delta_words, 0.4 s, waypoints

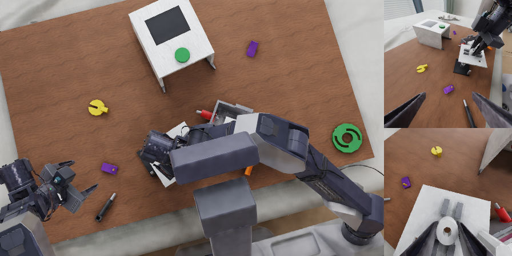R -45 1222 121, -19 97 17, 66 0 75, 30. L -262 1152 59, 46 79 41, 73 -7 -68, 77. Camera 1342, 0 99 15, 100 0 0

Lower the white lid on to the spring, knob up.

R left 28 down 6 away 1 tipaway 0 close 30 L right 0 open 1
